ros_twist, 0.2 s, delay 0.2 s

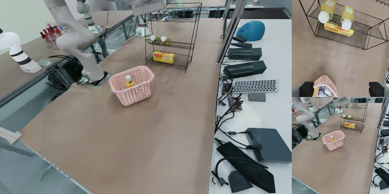R 503 212 431, 15 4 -99, 97 18 15, 73. Camera 855 -548 655, -36 56 -75, 90 42 -12

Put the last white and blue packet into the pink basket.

twist: {linear: {x: 0.016, y: 0.256, z: 0.062}, angular: {x: -0.05, y: 0.12, z: -0.28}}
gripper: {position: 0.072}
